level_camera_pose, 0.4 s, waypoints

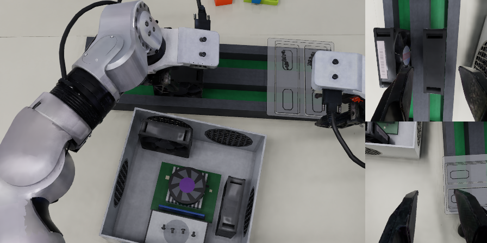R 193 575 231, -46 89 6, 13 0 99, 38. L -12 611 306, 33 94 13, -6 15 -99, 46. Camera 721, 0 94 34, 100 0 0
R548644308454589506513500599038 L497653326533594513494515401046

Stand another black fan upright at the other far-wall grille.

R548644308454589506513500599037 L498659327533594513494516401047
